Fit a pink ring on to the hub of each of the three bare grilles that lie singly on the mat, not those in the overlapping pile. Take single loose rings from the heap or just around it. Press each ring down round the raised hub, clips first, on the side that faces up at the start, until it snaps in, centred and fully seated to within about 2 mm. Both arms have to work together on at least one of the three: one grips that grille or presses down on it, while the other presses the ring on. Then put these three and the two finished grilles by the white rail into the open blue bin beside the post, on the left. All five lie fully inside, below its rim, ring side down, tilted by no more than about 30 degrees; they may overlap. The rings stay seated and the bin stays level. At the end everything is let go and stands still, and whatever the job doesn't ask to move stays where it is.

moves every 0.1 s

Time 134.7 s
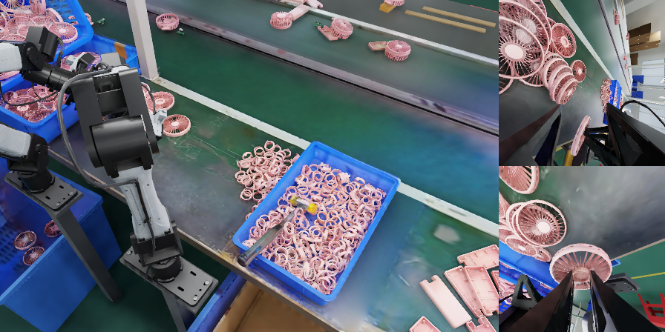C548 R421669424465589529508533406026 L411658453578559521561422490073

R517468531525502524490 L527471541506495486533
R518468532526502524490 L528470540506495485517
R519466532528501524490 L529469540507496485507
R519464532531499522490 L530471535506497484500
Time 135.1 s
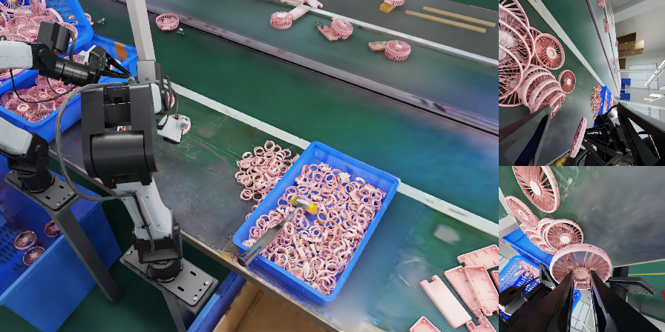C548 R431668430453576545491547412026 L419656461584550523552415494097

R520460532533497520490 L530472531506497484500
R520457533536495517490 L528474524506498483500
R521456532538494515490 L527478519504499483500
R521457528539492513490 L525484512502500483500
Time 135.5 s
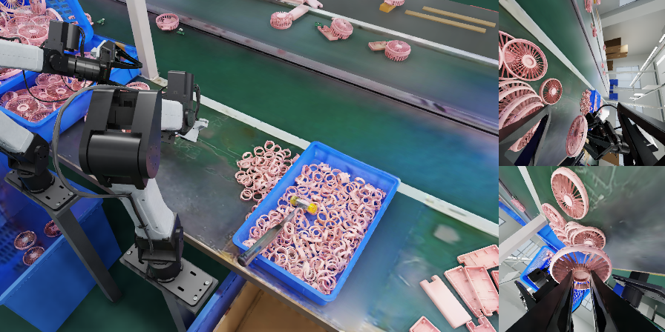C548 R439665436445558560479560423026 L426653466589539523542409494097

R520460525539490510490 L525485509502500484500
R518461520540487507490 L524485506502501484500
R516459517541485504490 L525483505503501484500
R512459511541483501490 L524483503502502484500
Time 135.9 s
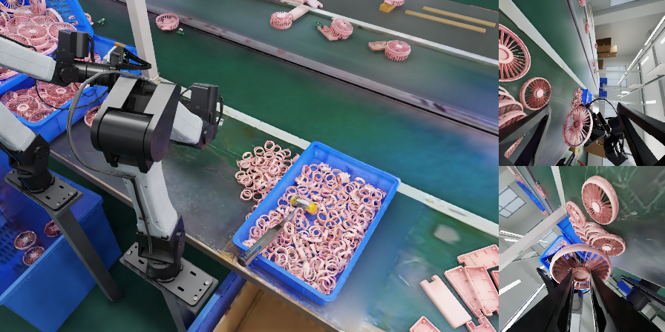C548 R448662443437533570473576440026 L434655465594528519529404499097

R510459506541481498490 L524483501502503484500
R506461500541480495490 L523482499502504484500
R505464496540479494490 L523482498502504484500
R503466493539479492490 L523481496502505484500
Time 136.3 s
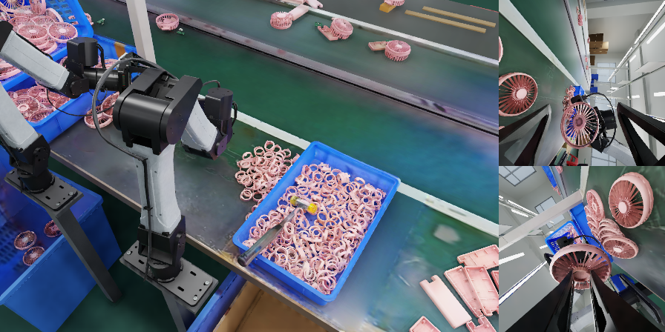C548 R452659444427513567477588458026 L441656463598518512518402503097

R503467491538479491490 L522481495503505484500
R501467492532484491490 L515480498504503487500
R501469495526488492490 L512480497504502488500
R499473495519492493490 L511480497505502489500
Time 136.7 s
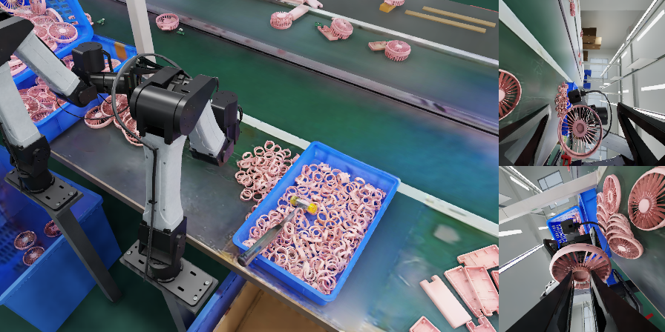C548 R452656443420503560484595474026 L446655461599509507509401505097

R501478498515494494490 L512484495504503490500
R502483499511496495490 L510488496503502492500
R503484500511497495490 L507487497504502493500
R503485500510498496490 L506487496504501494500
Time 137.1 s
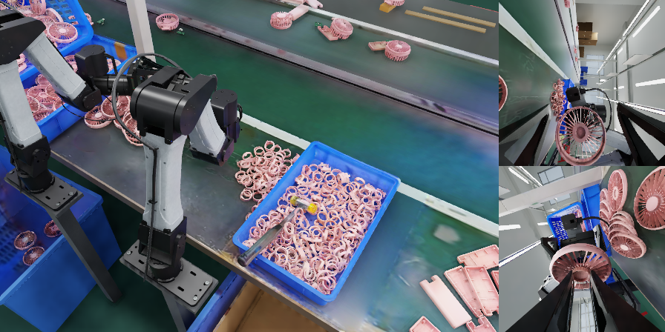C548 R451655442418502558485596476026 L449654458600504503504400506097

R503485500510498496490 L506488496504502495500
R503485500510498496490 L506490495504502496500
R503487500509498496490 L504491497503501497500
R503487500509498496490 L503492500503500497500
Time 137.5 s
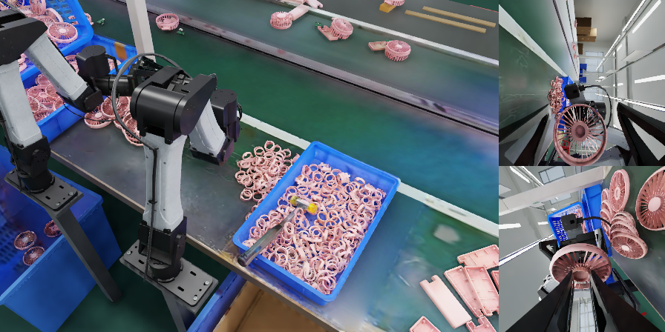C548 R451654442418501558486596478026 L450653456600503499503400505097

R503487500509498496490 L502492502503499497500
R503488500508498496490 L502492503503498497500
R503487500508498496490 L502492503504498497500
R503487500509498496490 L501492503504498497500
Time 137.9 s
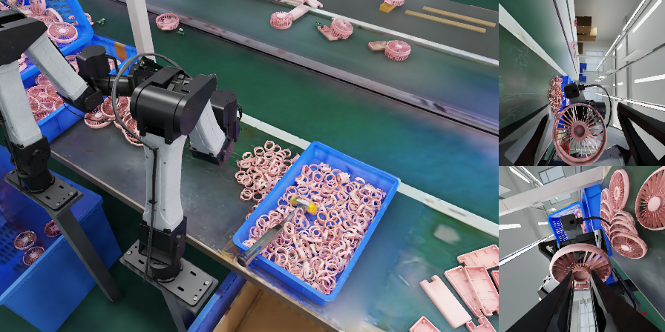C548 R451654442418501558485596477026 L451653456600503499503400506097

R503487500509498496490 L501492504504498497500
R503487500509498496490 L501492504504498497500
R503487500509498496490 L501492504504498497500
R503487500509498496490 L501492504504498497500
R503487500509498496490 L501492504504498497500
R503487500509498496490 L501493504503498497500
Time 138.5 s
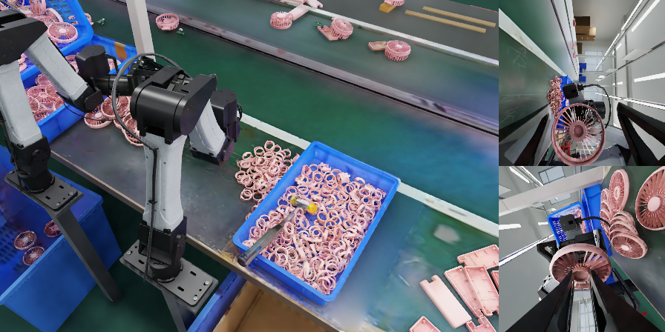C548 R451654442418501558486596477026 L451652456600502499502400504097

R503487500509498496490 L501495504502498498500
R503488500508498496490 L501497503
R502491500506499497490 L501498503
R501494499504499498490 L501499503
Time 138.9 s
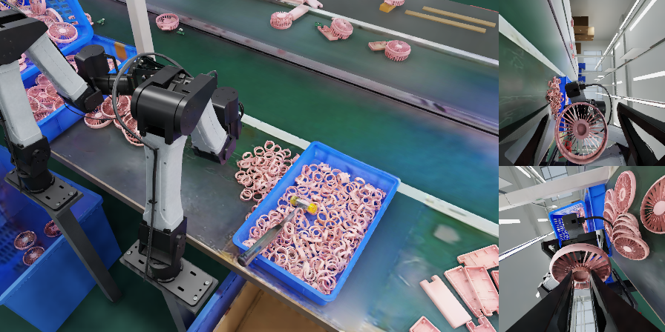C548 R452652442418500557488598482026 L451651456600501499501400502097

R500495499504500498490 L501499502
R500496499503500498490 L501499502
R500496500503500498490 L501499502
R500496500 L501499503
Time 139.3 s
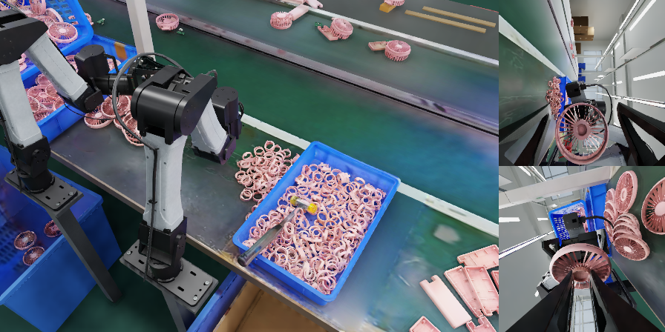C548 R452652442417500556488598483026 L451651456600501499501400502097

R500496500 L501499503
R500496500 L501499502
R500496500 L501499502
R500496500 L501499502
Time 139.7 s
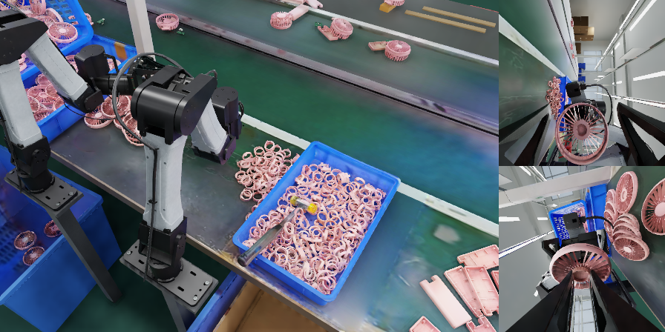C548 R452652442417500556489598484026 L451651456600501499501400502097

R500496500 L501499503
R500496500 L501499503
R500496500 L500499502
R500498500 L500499502
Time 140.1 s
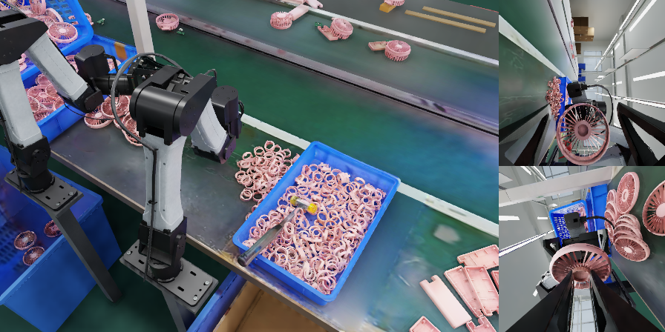C548 R452651442417500556490598484026 L451651456600501499501400502097

L500499502
L501499502
L505499493500503500500
L508498483501507500500
L508498485501506500500
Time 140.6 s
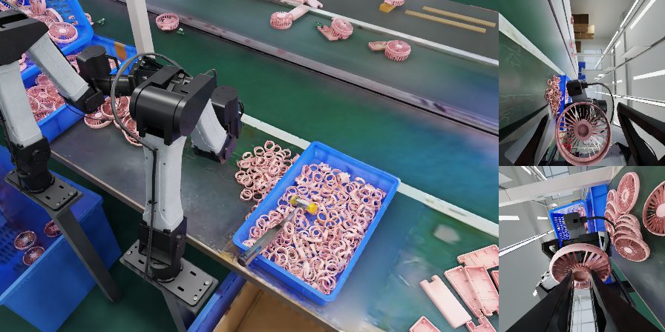C548 R452651442417500556490598485026 L452651454600501496501400502097

L506498484501508499500
L504498483501509499500
L504498482501509499500
L500499483501510500500
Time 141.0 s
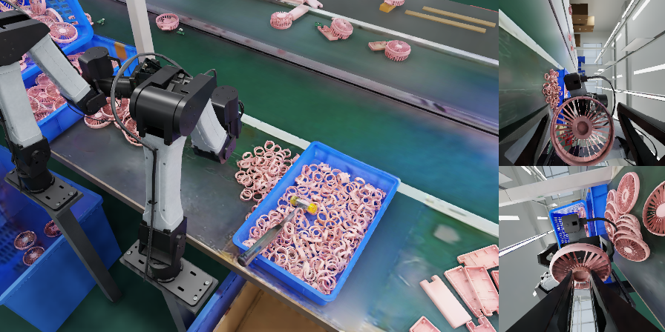C548 R452651442417500556490598485026 L454651449599500490500400502097

L497499485500510500500
L495500486500510500500
L496500489500508500500
L495500490500508500500
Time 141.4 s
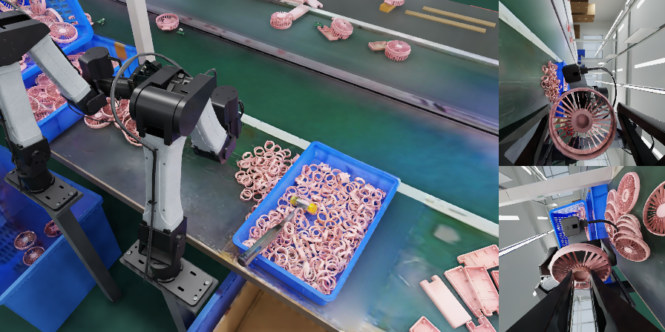C548 R452651442417500556490598485026 L454651446598500482500400502097

L494500490500508500500
L493500490500509500500
L493500492500508500500
L494500495500506500500
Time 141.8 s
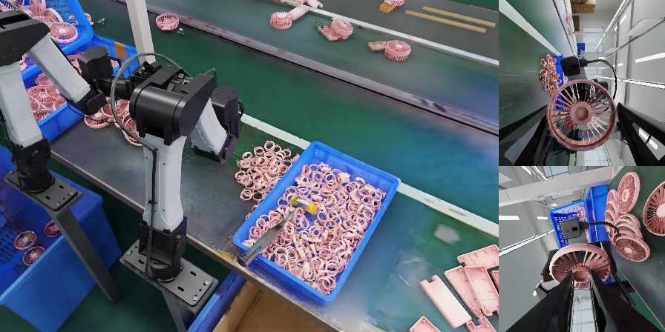C548 R452651442417500556490598485026 L452651443597500475500400501097

L496500497500504500500
L497500499
L498500500
L498501501
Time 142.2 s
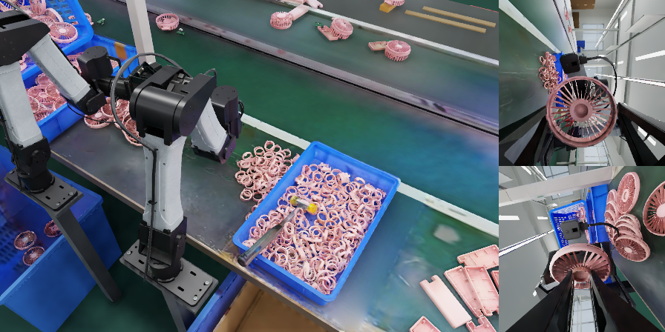C548 R452651442417500556490598485026 L452650442596499473500400501097

L498501501
hold
hold
hold
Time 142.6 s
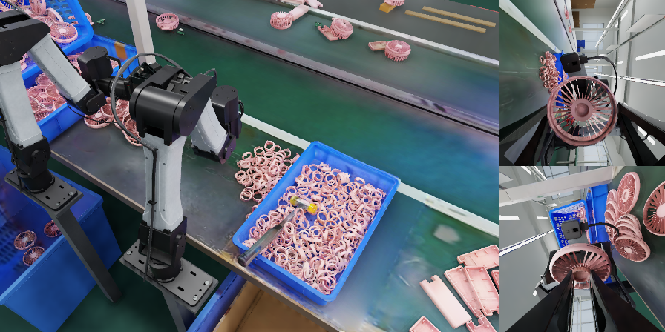C548 R452651442417500556490598485026 L452651442596499472500400502097

L499499501500500500479
L499499501500500500479
L500499501501500500488
L500499500500500500489
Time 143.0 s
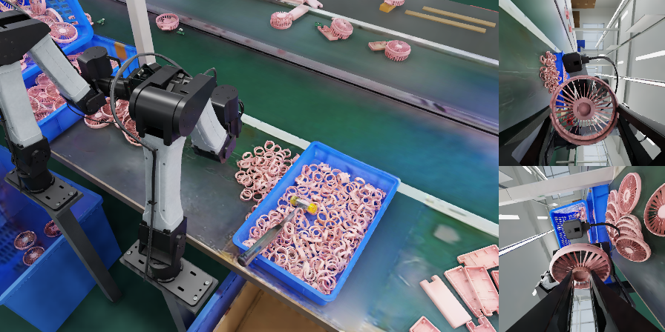C548 R452651442417500556490598486026 L452651442596500472500400502088

L500499500500500500489
L500499501500500500489
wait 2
R500501500499500501538
R500501500499500501538
R500501499499500501525
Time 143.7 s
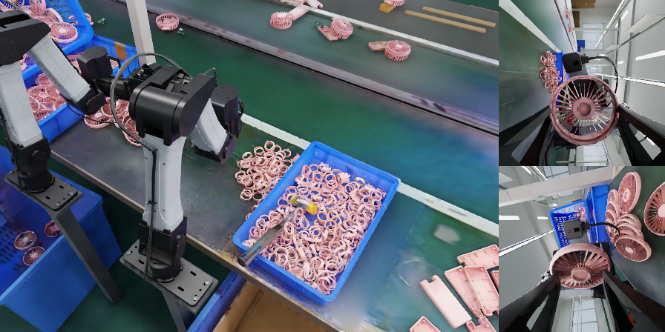C548 R452651442417500556489598485062 L451651442596500472500400502088

hold
hold
hold
hold
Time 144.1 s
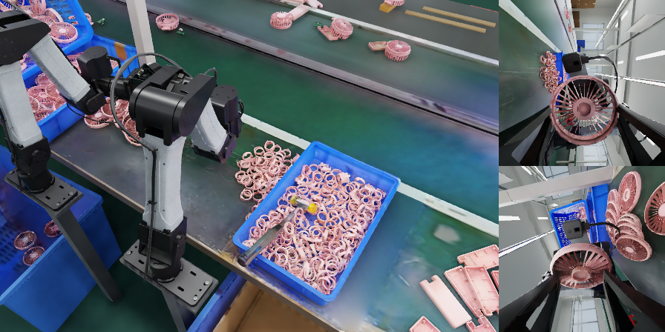C548 R452651442417500556489598485062 L451651442596500472500400502088

hold
R500502500
R500503500
R500503500
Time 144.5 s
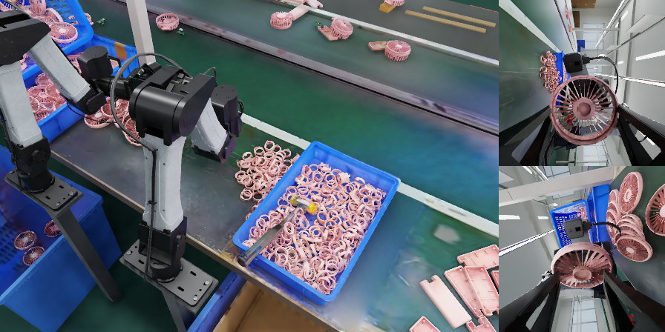C548 R452650442417499556489598486062 L452651443596500472500400502088

R500503500
R500504500
R500504500
R500504500
R500504500
R500504500
R500504500
R500503500
R500503499
R500502499
R500502500
R500502500
R499503499
R499503499
R500502500
R500503500
R499503499
R499503499
R499502499
R500502499
R509503492498506499500 L489500509502497501490
R519504485498512498500 L477500520504494502490
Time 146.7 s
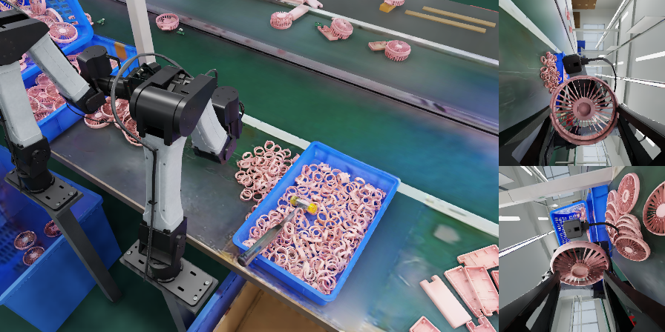C548 R453651442418500557489598485062 L451651443596500473501400502088

R522503483498514497500 L474501522505493502490
R521499488500517492500 L477505517508490503490
R518501492500519488500 L483510510509487505490
R518506492498521485500 L483512509511484508490
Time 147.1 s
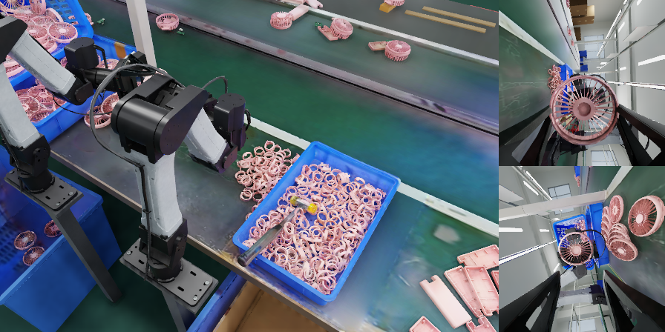C548 R460650436429505571492599486062 L443648451599503486502400492088

R521511492496522483500 L481515513512480510490
R523516492493521482500 L480518517512479513490
R524519491491520481500 L479523518511479516490
R523520489488518479500 L477526519510480518490
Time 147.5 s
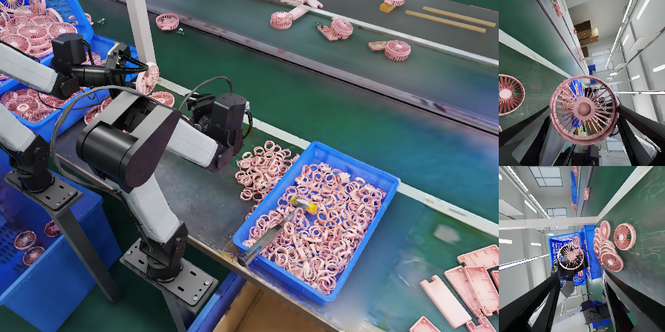C548 R466650434445515582504599485062 L438647455599510504511403480088

R523522486486517478500 L476527519510481520490
R524521485484514477500 L475527520509483522490
R526519485483512477500 L475525520510485524490
R527515485482508476500 L474520522511488526490
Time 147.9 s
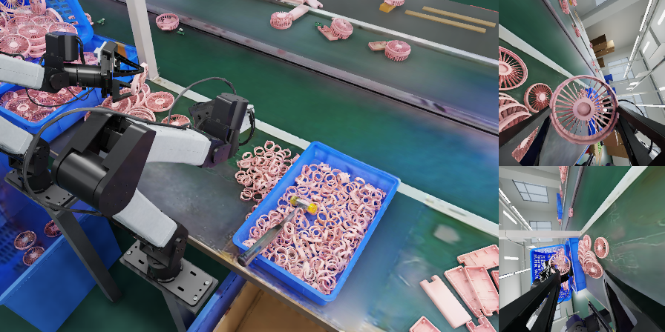C548 R473655430465537586522593470062 L430651462593527525534410472088

R526514483481506476500 L473518522511490527490
R525514481480503476500 L471519521509492528490
R524514480480502476500 L470521519508493529490
R523513479479500476500 L469521518507495530490
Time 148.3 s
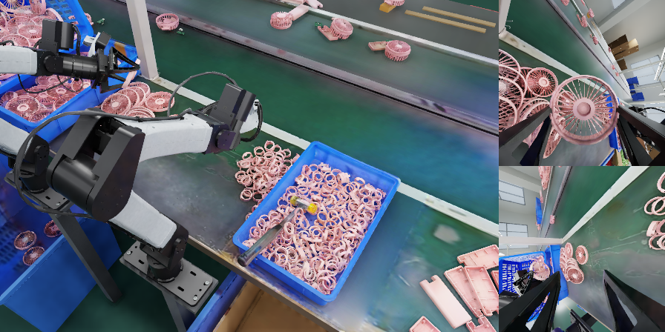C548 R480657427478554581537582456062 L423652468583542536554422468088

R523512478478498477500 L469520517507496530490
R524511478478496478508 L469519518506498531490
R524512477477495479508 L469521518504500531490
R522513476475492481505 L468521517502503532490
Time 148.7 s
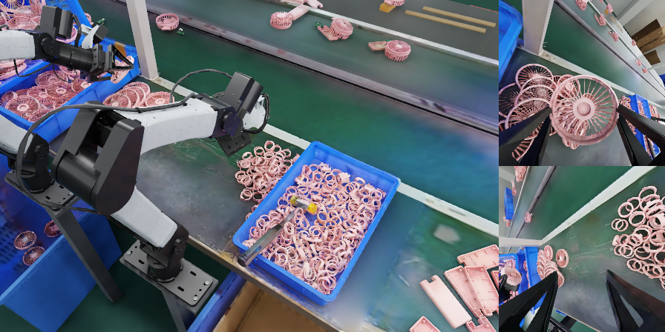C548 R489660423491573568555560442070 L414653476566561544575444464088

R520512476475490482500 L468521516500505532490
R520510477475488484500 L467519515499507531490
R519510476475487485500 L467519514498508531490
R519509475474486486500 L463520515497509531490
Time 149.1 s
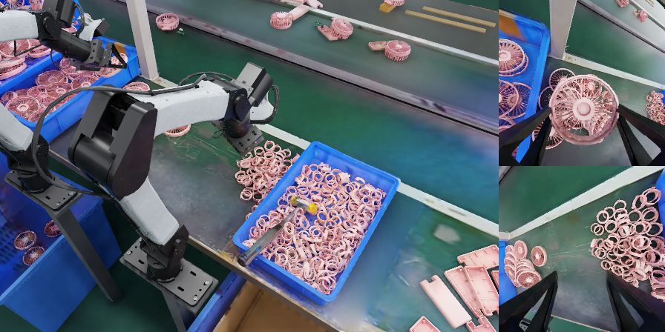C548 R495662419497585552566540437070 L406655482552574543585464461088

R518508475474486486500 L460519517496510531490
R516509475476487487500 L457519518496510528490
R514511476478488488500 L456518518496509525490
R512511478480489490500 L458517515496509522490
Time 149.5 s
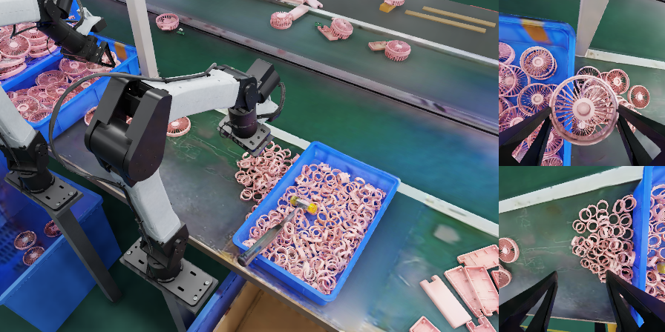C548 R501666414505595532578516439070 L393657491532586540588487455088

R510516482483491492500 L459516516496508518490
R508520486486492493500 L460515517496507513490
R506524488488493494500 L459514518496505510490
R503520491491494496500 L471513511496505507490
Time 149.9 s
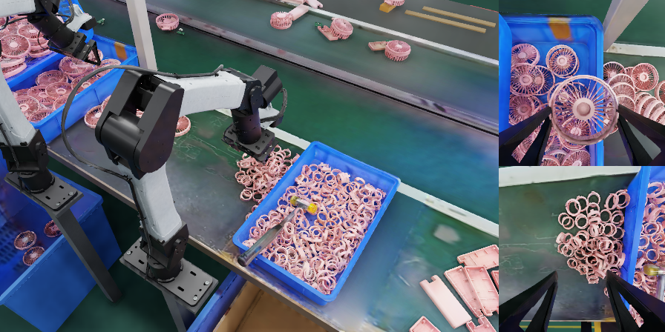C548 R504671412509597522582506442070 L381659498524589539588496453088

R501513492493496498500 L475518511496505505490
R500505494496497498500 L476525511496505503490
R498502495497497499500 L474528513496504502490
R497502495497497499500 L481536510496503501490
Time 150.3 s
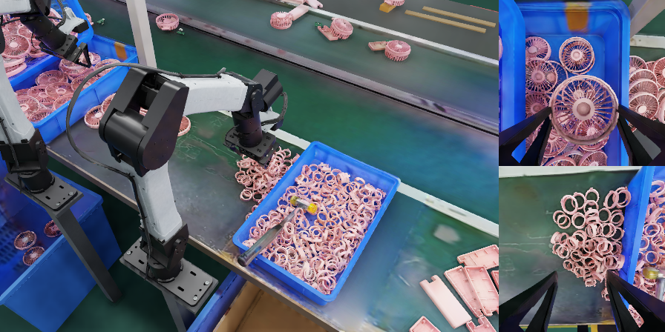C548 R506674411510597520583503444070 L372663502521591536588499452088

R496502494497498500500 L492537507498504500490
R496502494496498500500 L500536505499505500490
R496502493496498500500 L503538500498504499490
R496502493496498500500 L503536498498503499490
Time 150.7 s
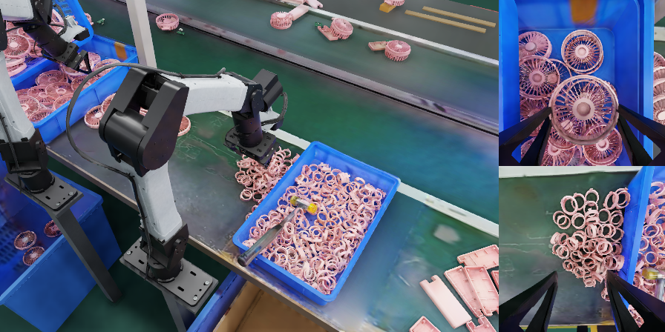C548 R506674411511597520583502444070 L369672504520591536587500451088

R496502493496498500500 L503533497498502499490
R496502494496498500500 L503528497498502499490
R496502494497498500500 L503526497497502499490
R496502493497498501500 L503522496497502499490
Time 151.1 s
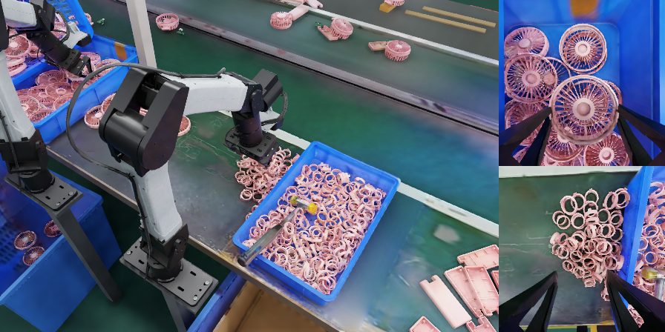C548 R506674411511597520583502444070 L369676505520590538587501451088

R495502494496498501500 L503523495496502499490
R495502494496498501500 L503524493496502499490
R494502494496498501500 L503526493495502499490
R495502493496498501500 L503527491495502499490
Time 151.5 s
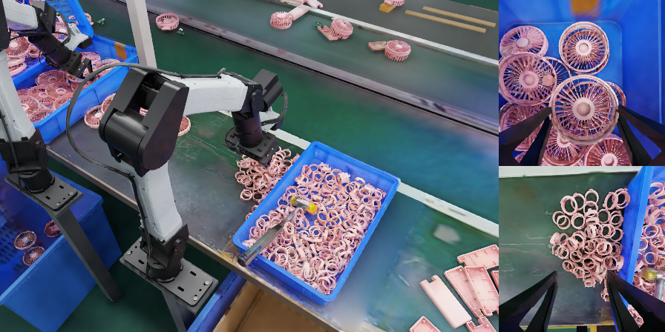C548 R506674411511597520583502444070 L369678506520590538587501451088

R495502494496498501500 L504523492495502499490
R495502494496498501500 L503520492496502499490
R495502494496498501500 L503517492496502499490
R495502494496498501500 L503517492495502499490
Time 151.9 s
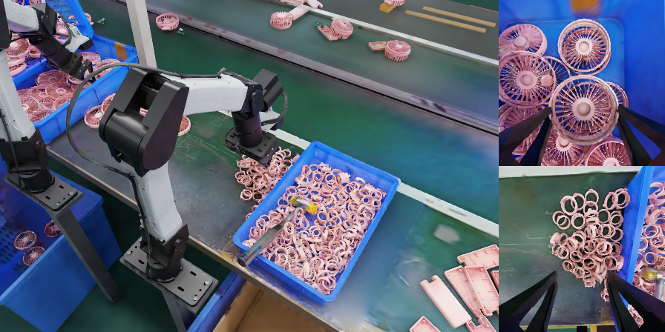C548 R506674411511597520583502444070 L369679506520590539587502451088

R495502494496498501500 L503517491495502499490
R496502494497499501500 L504517491495502499490
R496501495 L504517491495502499490
R497501497 L503517491495502499490
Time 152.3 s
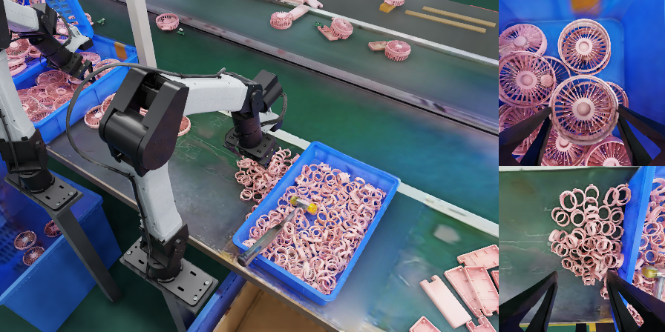C548 R505674410510598518583502445070 L369679506520590539587502451088

R498501497 L503517491495502499490
R498501498 L503517491495502499490
R498501498 L504517491495502499490
R498501498 L504517491495502499490
R498501498 L503515491495502498490
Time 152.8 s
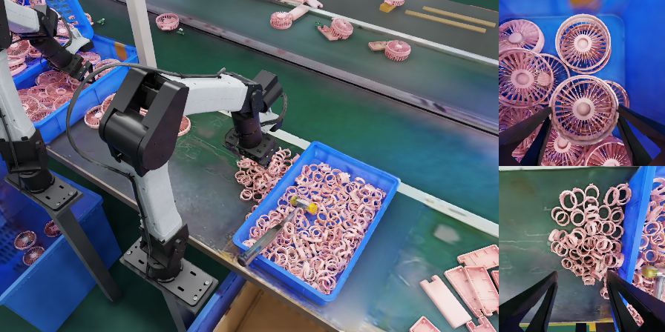C548 R505674410510598518583502445070 L369681505520591537587501451088

R498501498 L503512493496502499490
R498500498 L503511494497502499490
R498501498 L503511494497501499490
R498500498 L503511493496501499490
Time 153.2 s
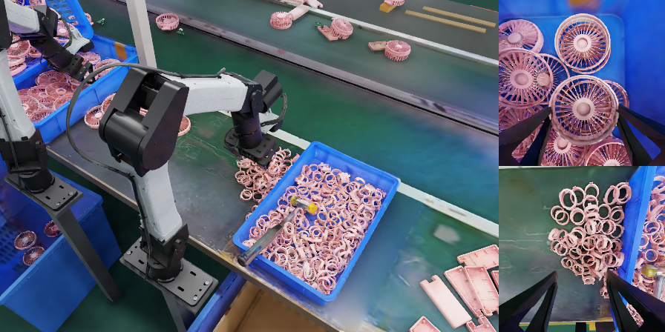C548 R505674410510598517583501445070 L369681505521590537587501450088

R498500499 L503511493496501499490
L503511493496501499490
L503511493496501499490
L503511493496501499490
L503511493496501499490
L503510494497501499490
L502507495
L502503497
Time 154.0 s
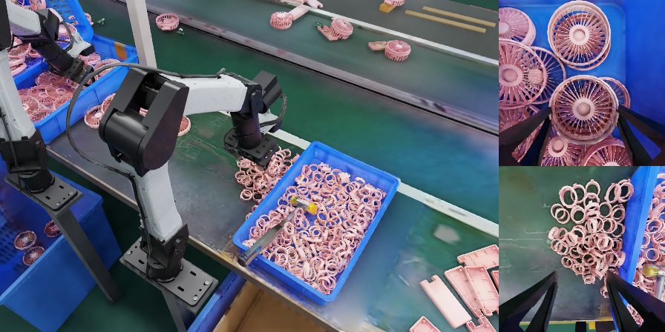C548 R505674410510598517584501445070 L369683504521591535587499450088

hold
hold
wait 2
R497499502501507498465 L501500500500501500514
R494500503502515497465 L501499501500501500511
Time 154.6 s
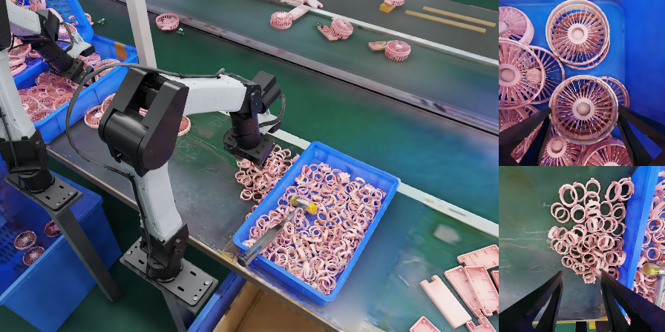C548 R504675409510598516583501444046 L369684503522591534586498449093

R492500504503522496481 L501499501500500500508
R495498506505527494500 L500499501
R499497507506528494500 L500484501
R500497507506528494500 L500469501
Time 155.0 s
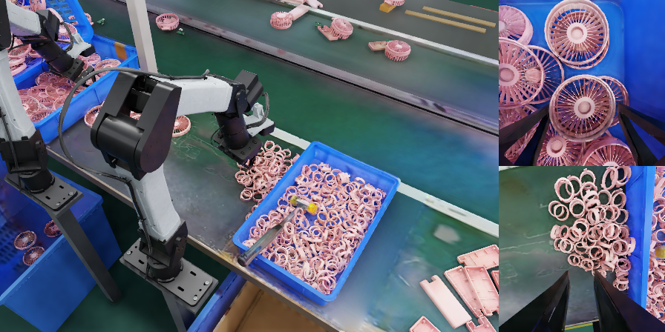C548 R499676410517598514570498429036 L369683503522592533586498449097

R502497506506524495500 L500464501
R502497505506524494500 L501451504
R501497505506524494500 L501445502
R501496506505522494500 L501449501
